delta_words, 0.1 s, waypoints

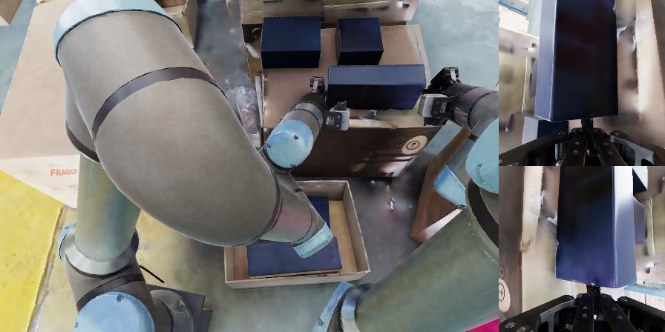R 360 652 474, -7 66 75, 5 -74 67, 2. L 119 674 499, 32 56 76, -4 81 -58, 0. Camera 1058, -9 91 41, 100 9 0

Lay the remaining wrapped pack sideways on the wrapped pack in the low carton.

R left 5 up 26 away 1 tipaway 0 open 1 L right 5 up 28 near 2 tipaway 0
